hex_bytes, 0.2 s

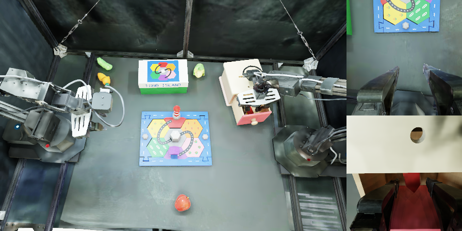R 323 836 399, 0 100 -1, 99 0 15, 40. L -214 679 283, 41 91 5, 4 4 -100, 36. Camera 890, 1 91 41, 100 -1 0

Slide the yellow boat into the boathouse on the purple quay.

8017FA82080080080052580080080080080080061C
